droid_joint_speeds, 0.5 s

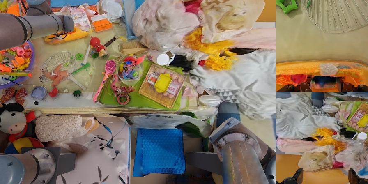R joints 45 -127 110 -95 -71 -41, 376 -478 634, 49 -2 -87, -1 100 -2, 87. L joints 85 -30 76 -141 -88 -17, 771 498 43, 9 2 -100, -22 97 0, 50. Camera 80 4 958, 31 0 -95, 0 -100 0

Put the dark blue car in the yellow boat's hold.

[0.00, 0.00, 0.00, 0.00, 0.00, 0.00, 0.00, 0.00, 0.00, 0.00, 0.00, 0.00, 0.00, 0.83]
